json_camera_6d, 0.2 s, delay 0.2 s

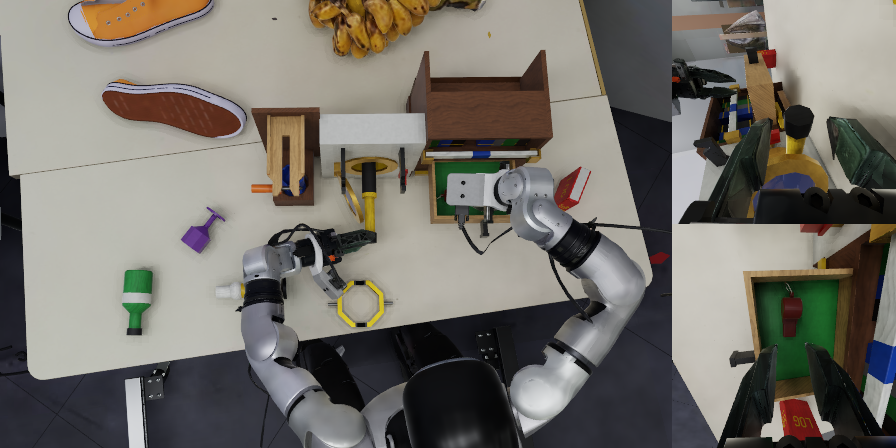R 240 -49 995, -22 3 97, 3 -100 4, 25. L 57 27 1063, 93 -20 31, -27 19 94, 48. Camera 1106, 0 -20 -98
{"right": {"position": [0.240, -0.049, 0.995], "rotation": [-0.974, -0.041, -0.222, 0.034, -0.999, 0.036], "gripper": 0.025}, "left": {"position": [0.057, 0.027, 1.063], "rotation": [0.246, 0.962, -0.121, -0.273, 0.189, 0.943], "gripper": 0.048}}

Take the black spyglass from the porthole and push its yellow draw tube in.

{"right": {"position": [0.240, -0.049, 0.996], "rotation": [-0.974, -0.042, -0.222, 0.034, -0.999, 0.037], "gripper": 0.024}, "left": {"position": [0.064, 0.025, 1.063], "rotation": [0.251, 0.961, -0.118, -0.263, 0.185, 0.947], "gripper": 0.045}}
